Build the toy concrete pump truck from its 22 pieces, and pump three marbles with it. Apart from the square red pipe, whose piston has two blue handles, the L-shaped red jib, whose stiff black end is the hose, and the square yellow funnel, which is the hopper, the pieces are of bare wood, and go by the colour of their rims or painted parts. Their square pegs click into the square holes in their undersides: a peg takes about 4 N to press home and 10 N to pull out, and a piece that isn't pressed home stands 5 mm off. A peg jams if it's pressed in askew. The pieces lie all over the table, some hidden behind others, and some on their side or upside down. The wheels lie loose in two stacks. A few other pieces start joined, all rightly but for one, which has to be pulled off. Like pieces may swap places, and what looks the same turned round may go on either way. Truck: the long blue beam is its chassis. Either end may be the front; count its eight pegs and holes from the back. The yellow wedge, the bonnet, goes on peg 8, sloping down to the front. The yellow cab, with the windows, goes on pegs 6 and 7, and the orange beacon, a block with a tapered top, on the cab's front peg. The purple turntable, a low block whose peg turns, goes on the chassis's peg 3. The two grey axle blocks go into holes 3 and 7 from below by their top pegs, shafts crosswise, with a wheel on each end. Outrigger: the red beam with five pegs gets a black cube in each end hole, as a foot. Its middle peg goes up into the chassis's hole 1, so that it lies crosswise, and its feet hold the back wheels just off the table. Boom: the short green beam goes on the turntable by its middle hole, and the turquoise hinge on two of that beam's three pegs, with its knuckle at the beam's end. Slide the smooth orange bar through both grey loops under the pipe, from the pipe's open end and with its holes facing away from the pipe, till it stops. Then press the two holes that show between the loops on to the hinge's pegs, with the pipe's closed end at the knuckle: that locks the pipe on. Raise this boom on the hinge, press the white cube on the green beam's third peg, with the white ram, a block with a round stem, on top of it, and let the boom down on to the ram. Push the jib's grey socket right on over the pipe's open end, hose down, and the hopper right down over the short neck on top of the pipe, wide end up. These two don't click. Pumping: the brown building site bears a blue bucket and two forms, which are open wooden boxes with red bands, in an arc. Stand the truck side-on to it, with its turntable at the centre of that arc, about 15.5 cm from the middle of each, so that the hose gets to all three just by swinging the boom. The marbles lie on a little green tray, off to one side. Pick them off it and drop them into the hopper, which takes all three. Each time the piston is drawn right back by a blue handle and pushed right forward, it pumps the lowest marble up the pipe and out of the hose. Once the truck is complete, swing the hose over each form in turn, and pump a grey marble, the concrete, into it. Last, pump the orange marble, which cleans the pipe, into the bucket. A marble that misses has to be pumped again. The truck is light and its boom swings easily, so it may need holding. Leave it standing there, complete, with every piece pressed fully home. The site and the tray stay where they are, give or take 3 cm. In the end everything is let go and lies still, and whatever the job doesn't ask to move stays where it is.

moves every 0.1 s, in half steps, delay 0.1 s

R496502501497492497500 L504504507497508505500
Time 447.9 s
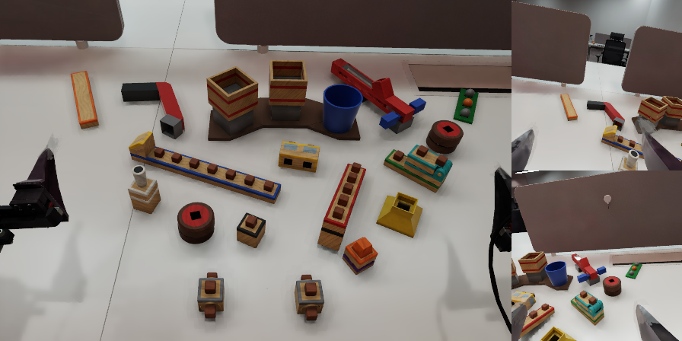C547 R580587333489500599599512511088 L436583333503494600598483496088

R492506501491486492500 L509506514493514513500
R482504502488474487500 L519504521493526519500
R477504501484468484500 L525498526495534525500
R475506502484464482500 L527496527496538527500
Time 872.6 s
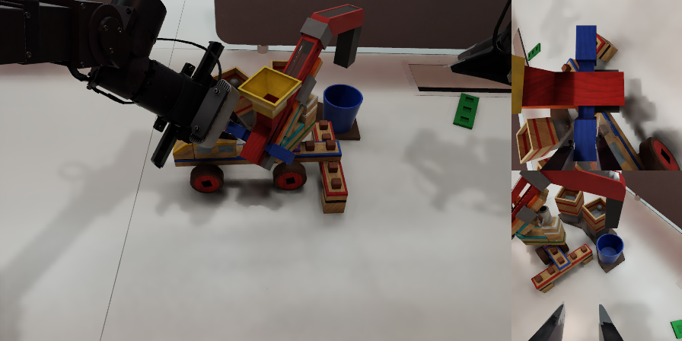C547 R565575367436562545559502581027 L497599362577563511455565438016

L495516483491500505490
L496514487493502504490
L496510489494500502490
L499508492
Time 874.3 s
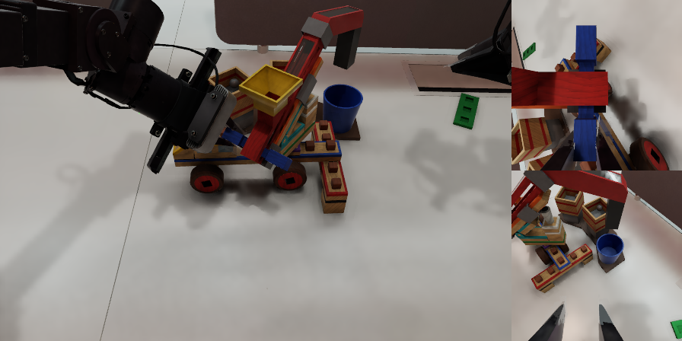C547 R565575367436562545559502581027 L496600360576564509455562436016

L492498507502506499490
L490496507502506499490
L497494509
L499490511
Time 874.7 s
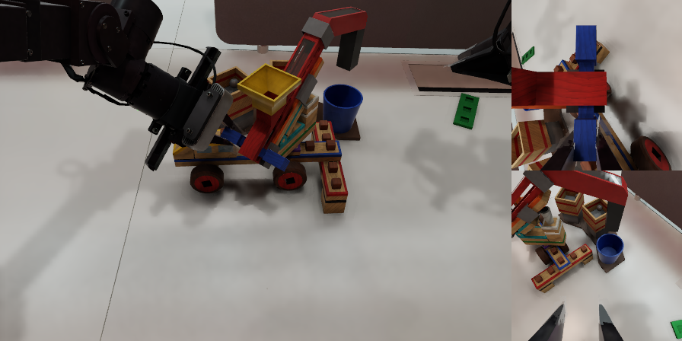C547 R565575367436562545559502581027 L495601361577564505453562438016

L502486514
L505484515
L505484517
L506482519
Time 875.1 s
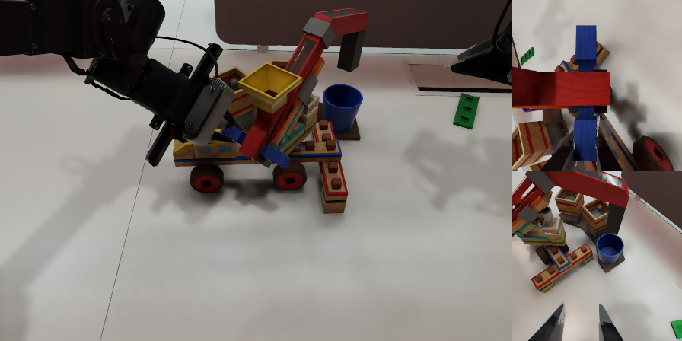C547 R565575367436562545559502581027 L496600361576565504452561437016

L507482521
L506482519
L506482519
L509480520
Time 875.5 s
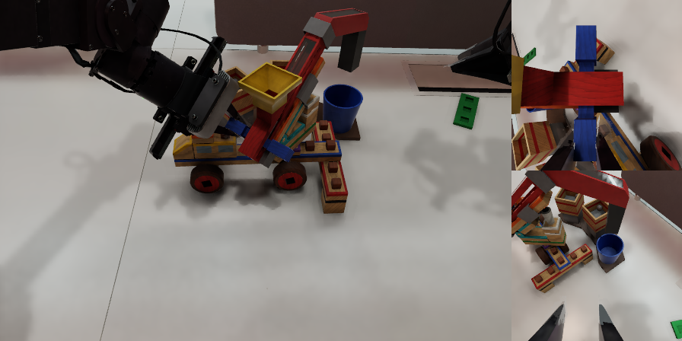C547 R565575367436562545559502581027 L497598363576565504452561437016

L506482519
L506482519
L509480520
L509480520506498498490
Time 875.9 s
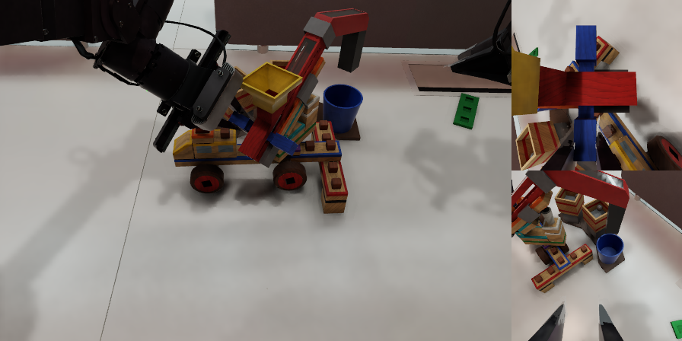C547 R565575367436562545559502581027 L499597365576565504452561437016

L506480519
L507480521
L509480520506500498490
L509480520508500498490
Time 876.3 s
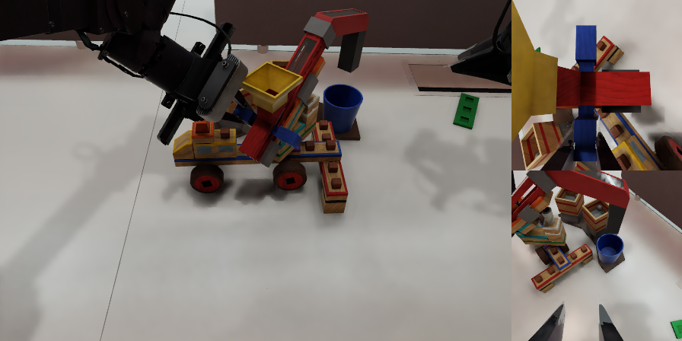C547 R565575367436562545559502581027 L500595366576565503451560437016

L509480520508498498490
L509480520508498498490
L509478522506498498490
L507478523506498498490
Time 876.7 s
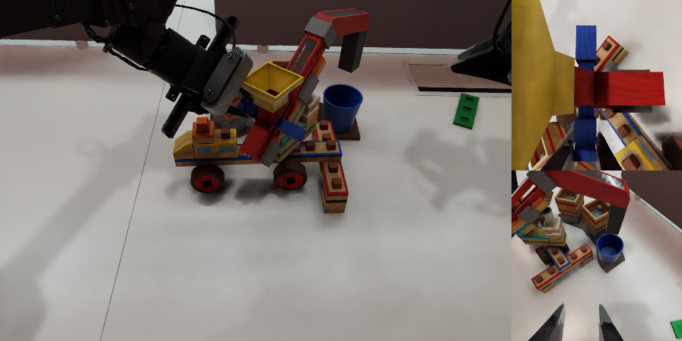C547 R565575367436562545559502581027 L501594368576565504451560437016

L507480521508498498490
L507478521508498498490
L507476523508500498490
L507478521508500498490
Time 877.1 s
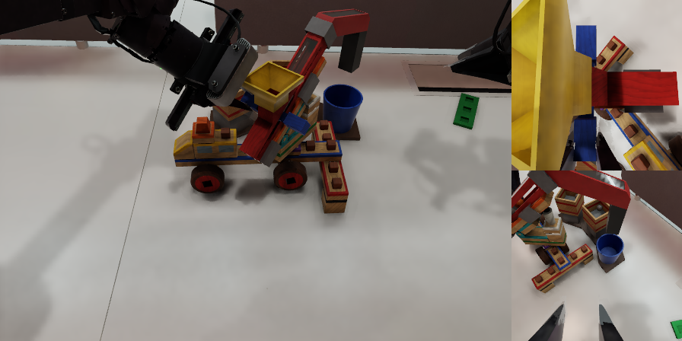C547 R565575367436562545559502581027 L502592369576565503451560436016

L507478521508498498490
L509476522508498498490
L507476523507498496490
L507476521507498496490
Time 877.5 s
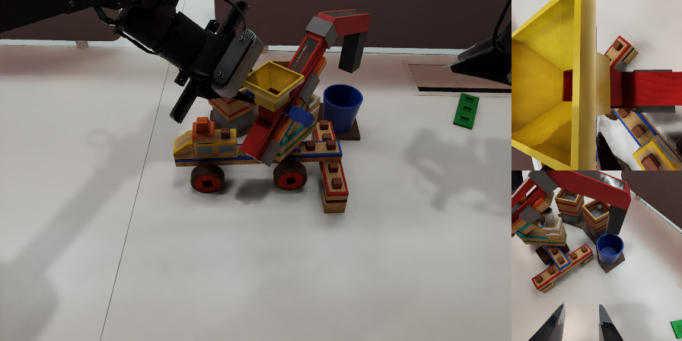C547 R565575367436562545559502581027 L504591371575566503451559436016

L507476523507500496490
L507476523509500495490
L507476521509500495490
L509474522510498497490
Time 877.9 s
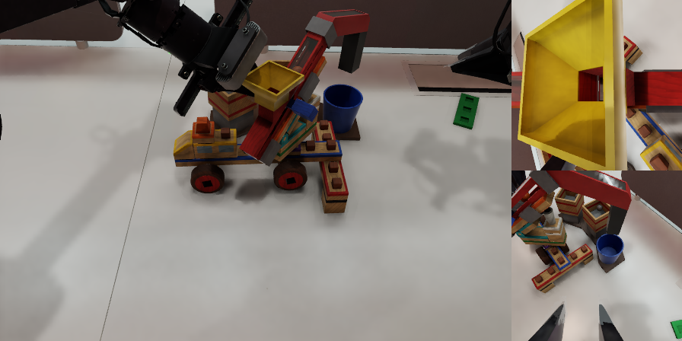C547 R565575367436562545559502581027 L505589373575566503451559436016

L509474522510498497490
L507474523509498495490
L507474523507500496490
L507474523507500496490
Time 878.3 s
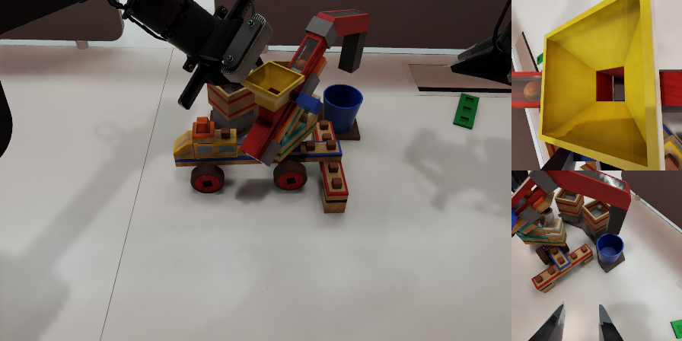C547 R565575367436562545559502581027 L506588374575566503451559436016

L507474521509500495490
L507474521509498495490
L507474523509498495490
L509472522509498495490
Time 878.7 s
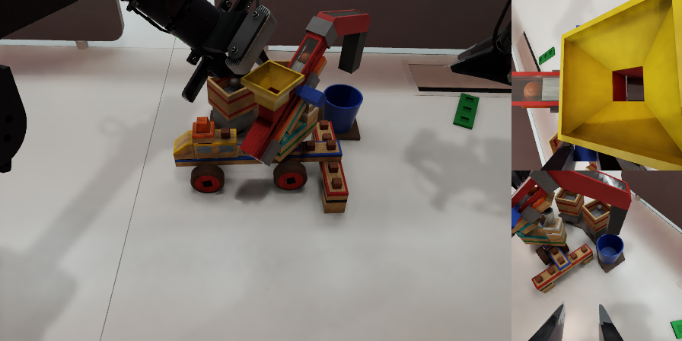C547 R565575367436562545559502581027 L507586376575566503451559436016

L507472523509500495490
L507474521509500495490
L507474521509500495490
L509472522509500495490
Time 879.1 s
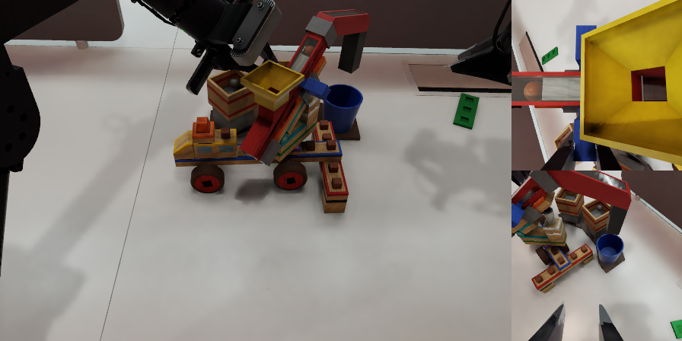C547 R565575367436562545559502581027 L509585378575566503451559436016

L507472523509498495490
L507474521509498495490
L507472521510498497490
L507472521510500497490
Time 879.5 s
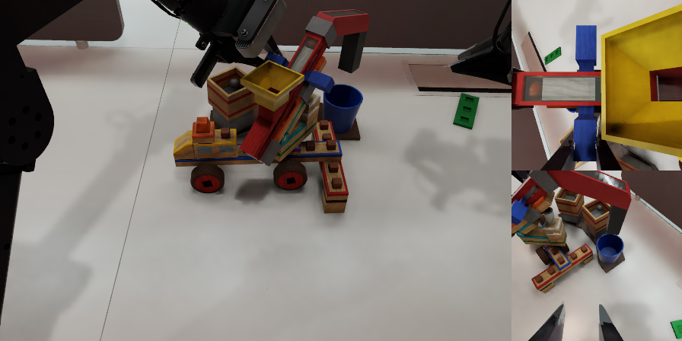C547 R565575367436562545559502581027 L510583379575566503451559436016

L507474521509500495490
L505474522507498496490
L507472521509498495490
L507472521509500495490
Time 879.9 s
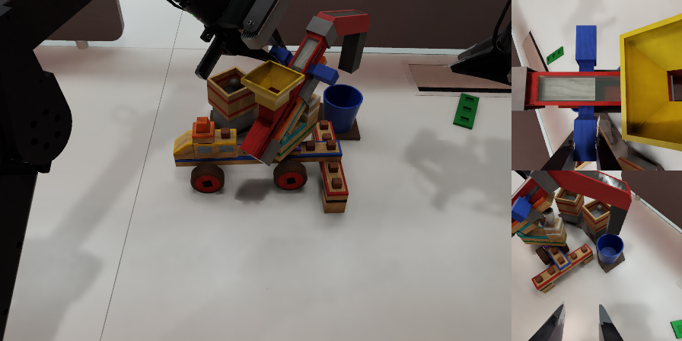C547 R565575367436562545559502581027 L511581381575566503451559436016

L507472521509500495490
L504474520509500495490
L506472519509500495490
L507472521509498495490
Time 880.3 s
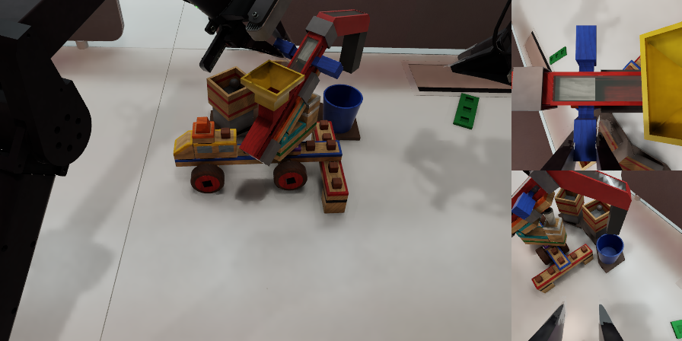C547 R565575367436562545559502581027 L513579383575566503451559436016

L504474518507498496490
L500478515507498496490
L500482513507500496490
L499482511507500496490
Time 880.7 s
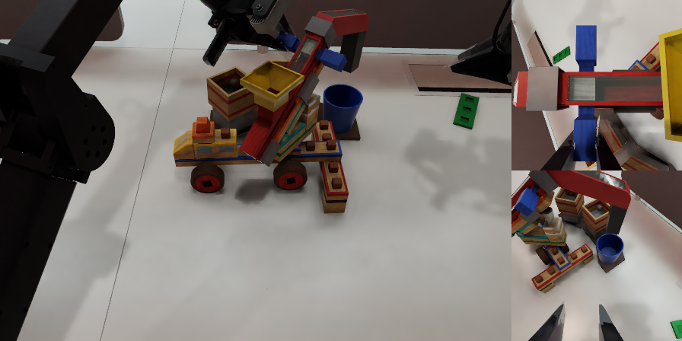C547 R565575367436562545559502581027 L513579384575566504451559436016

L499482511507500496490
L499482511507500496490
L499482511507500496490
L499482511507500496490
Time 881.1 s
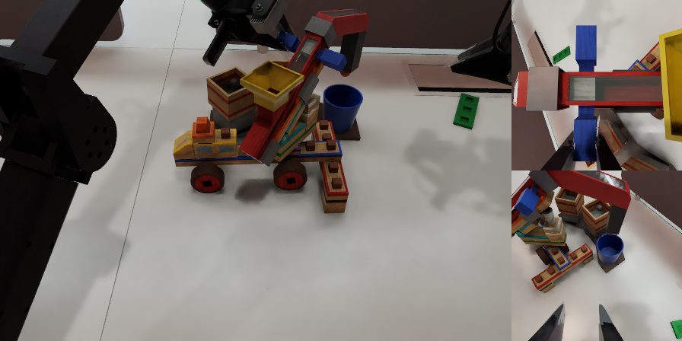C547 R565575367436562545559502581027 L514578384575566504451560436016

L501486508505500496490
L502488506
L501492504
L501494504
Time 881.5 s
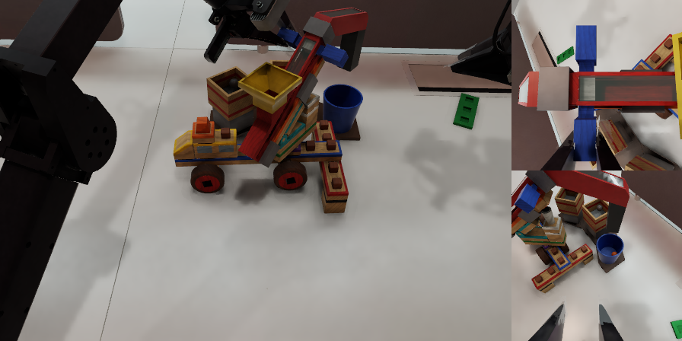C547 R565575367436562545559502581027 L514577385576565505452561437016

L501494504
L501494502
L501494502
L501496502
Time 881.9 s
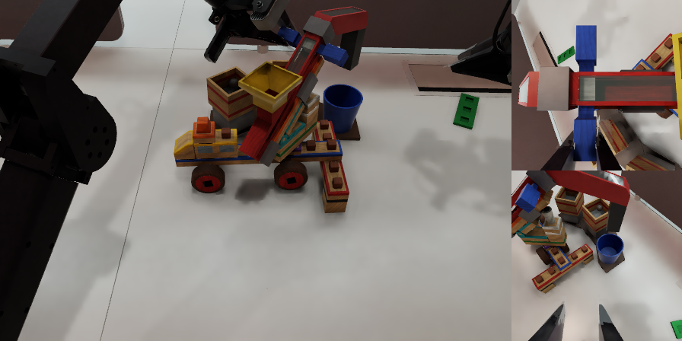C547 R565575367436562545559502581027 L514577385576565505452562437016

L501496502
hold
hold
hold
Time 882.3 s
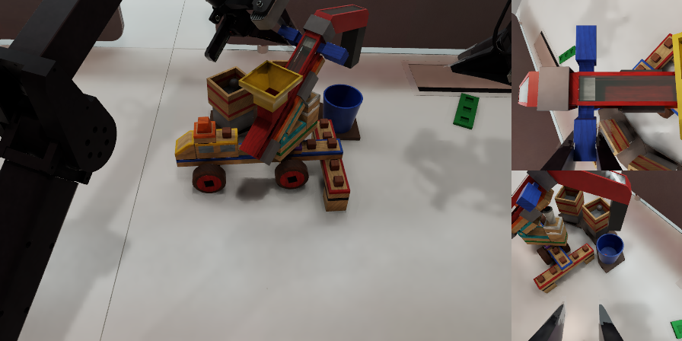C547 R565575367436562545559502581027 L514577385576564506452562438016

hold
hold
hold
hold
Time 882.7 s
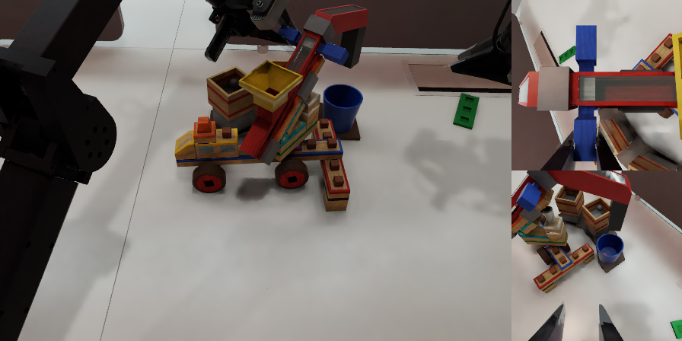C547 R565575367436562545559502581027 L514577385576564506452562438016

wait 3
L497500499499498498490
L496502501
L496502501501496497515
L497502499501498497515
L499504498502498499511
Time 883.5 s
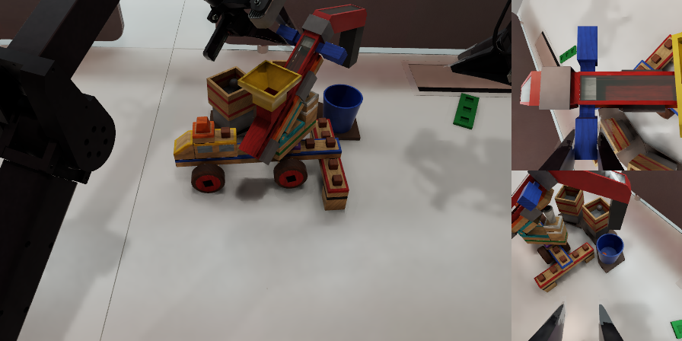C547 R565575367436562545559502581027 L514575386578562506454564438028

L497512499
L496512499
L496512499
L496510499
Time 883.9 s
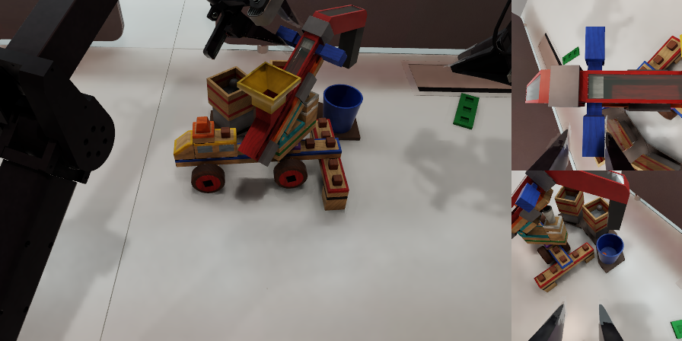C547 R565575367436562545559502581027 L513576386577563507454564438029

L497508499
L499506498
L499506498
L499504498
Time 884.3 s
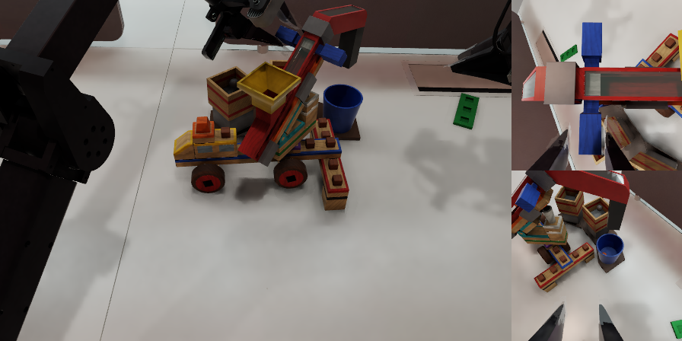C547 R565575367436562545559502581027 L513577386577564507453563438029

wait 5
L489492499500500500500
L479482498
L464468493497496499500
L451452490497494497500
L452454482489484497500
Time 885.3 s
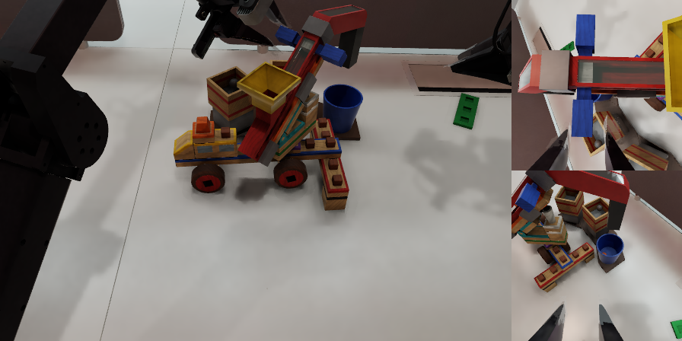C547 R565575367436562545559502581027 L507574386576565508454561435029

L456464474480474496500
L462478472477468495500
L470472484487464492500
L474476490486464494500
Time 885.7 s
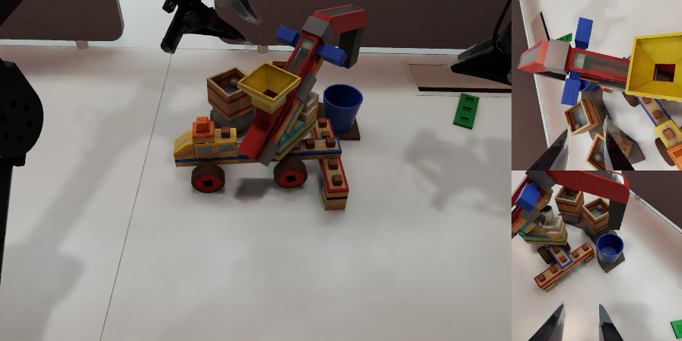C547 R565575367436562545559502581027 L499570380575565511468551420029

L471486488480464496500
L470486486480464496500
L470486484480462496500
L470484484480462496500
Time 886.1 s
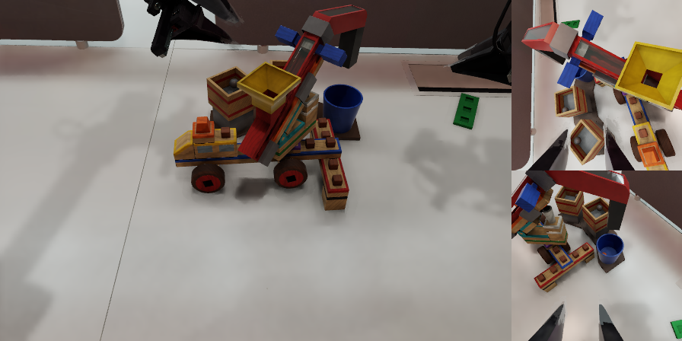C547 R565575367436562545559502581027 L493570376572567518488538408029

L470484484480464496500
L470486484478464497500
L470488484478464497500
L470490484480464496500
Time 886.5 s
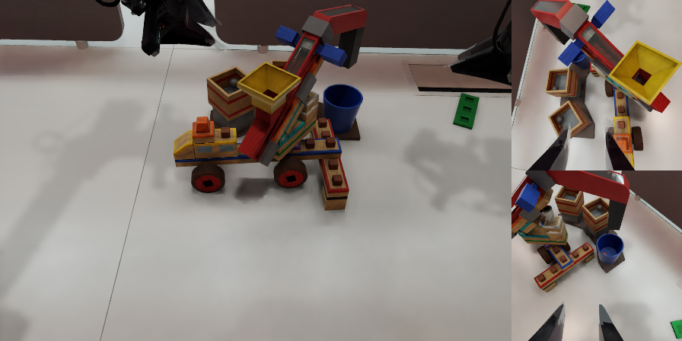C547 R565575367436562545559502581027 L487569372568570524510523403029

L469490482480462496500
L472488486480466496500
L475488489484470497500
L479492488487476498500
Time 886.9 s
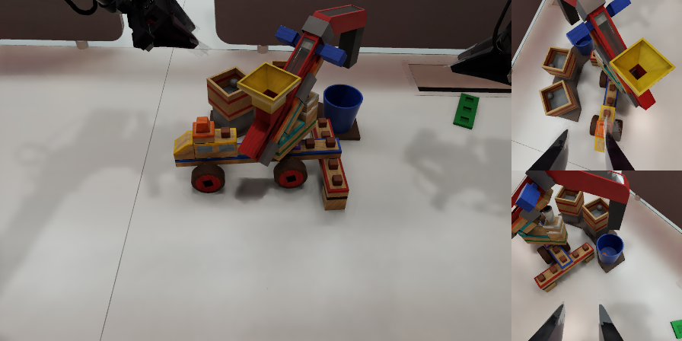C547 R565575367436562545559502581027 L482568369563572528530510405029

L487492492491484499500
L490492495493488498500
L487494493493486498500
L487492492493484498500
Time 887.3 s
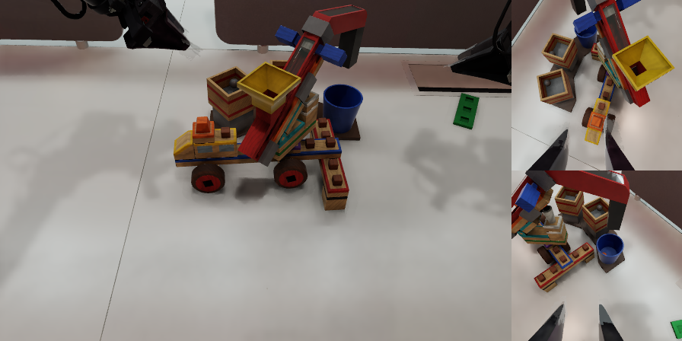C547 R565575367436562545559502581027 L479568367561574529539504408029

L487492492491484499500
L487492492491486499500
L490494495496490499500
L496492499
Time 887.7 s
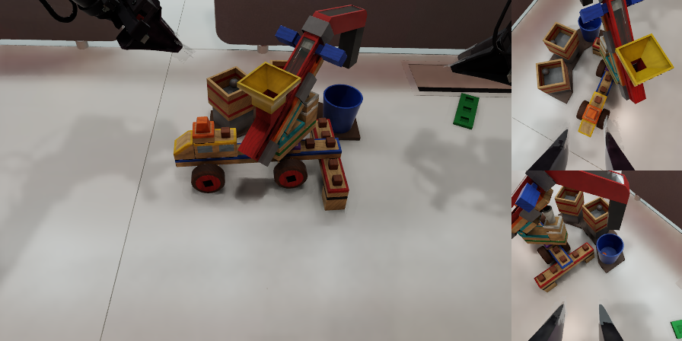C547 R565575367436562545559502581027 L477568366559575530546499411029

L498492501
L501494502
L501494502
L501492502
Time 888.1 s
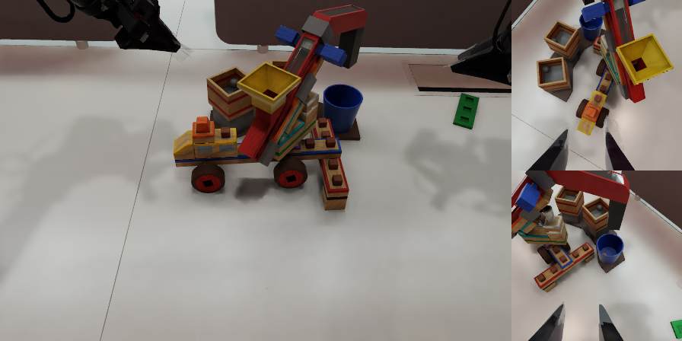C547 R565575367436562545559502581027 L477568366559575530547499412029

L501494502
L501494502
L501496502
hold
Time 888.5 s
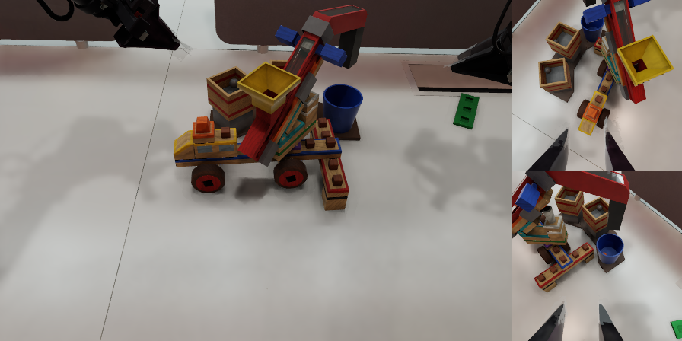C547 R565575367436562545559502581027 L477567366559575531547499412029

hold
hold
hold
hold
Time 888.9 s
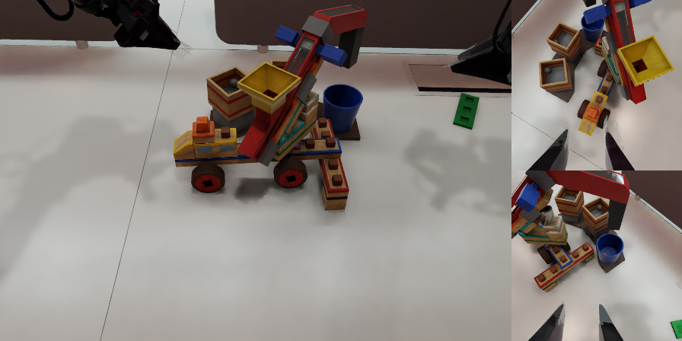C547 R565575367436562545559502581027 L477567366559575531547499412029

hold
hold
hold
hold
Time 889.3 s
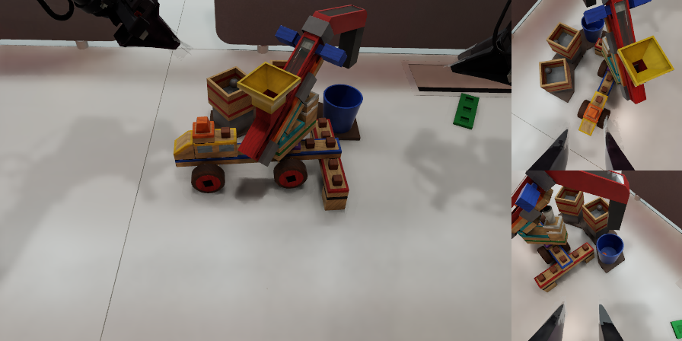C547 R565575367436562545559502581027 L477567366559575531547499412029

hold
hold
hold
hold
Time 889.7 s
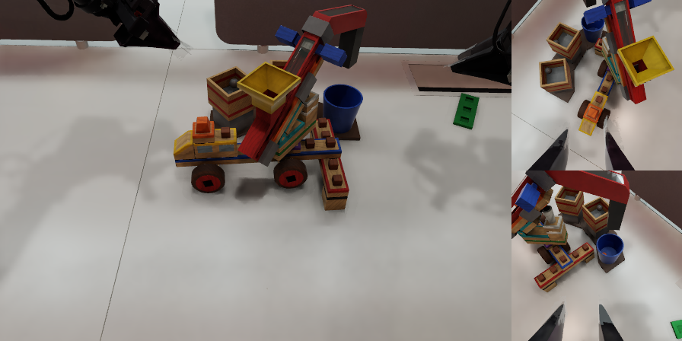C547 R565575367436562545559502581027 L477567366559575531547499412029

done
